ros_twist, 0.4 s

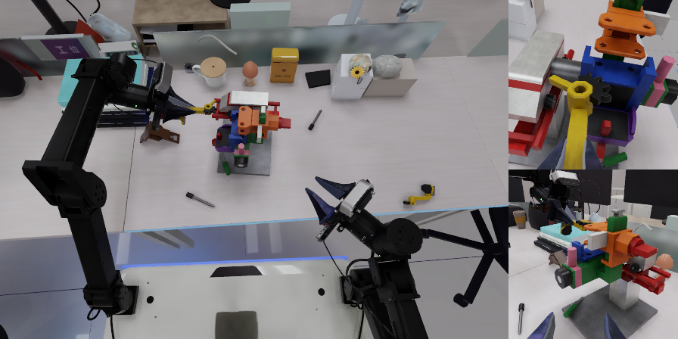R 219 -177 246, 70 71 1, 71 -70 -3, 34. L 443 111 228, -5 -94 -35, -99 0 12, 12. Camera 32 -29 793, 39 -3 -92, -4 -100 1

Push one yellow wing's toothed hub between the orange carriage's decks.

right_twist: {linear: {x: 0.000, y: 0.000, z: 0.000}, angular: {x: 0.00, y: 0.00, z: 0.00}}
right_gripper: {position: 0.035}
left_twist: {linear: {x: -0.018, y: -0.063, z: 0.005}, angular: {x: -0.20, y: -0.18, z: -0.15}}
left_gripper: {position: 0.000}
